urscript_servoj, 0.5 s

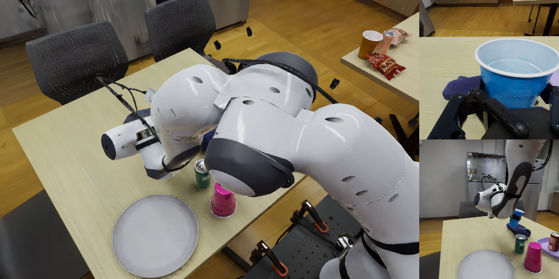R joints 36 48 -23 -98 -55 117 -41, 652 -27 171, 16 -88 -44, -99 -15 -8, 73. Camera 79 390 907, 48 -42 -77, -66 -75 0
servoj([0.6214, 0.8314, -0.3978, -1.7178, -0.9558, 2.0454, -0.7106])
rq_move(43)

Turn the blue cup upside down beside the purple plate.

servoj([0.5074, 0.6168, -0.3966, -1.8945, -0.9376, 2.2600, -0.7443])
